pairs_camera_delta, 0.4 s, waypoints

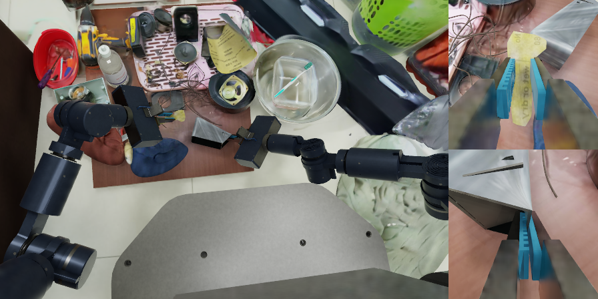R 18 -39 982, -69 -12 72, 47 -83 31, 2. L -164 -97 886, 53 -8 84, 39 91 -16, 13. Camera 974, 10 -22 -97

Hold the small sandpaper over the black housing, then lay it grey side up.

R: rotation rx=+0.0 ry=+0.0 rz=+0.1 grip=-2 | L: position x=+75 y=+16 z=+6 rotation rx=-0.6 ry=+0.8 rz=+3.1 grip=-13
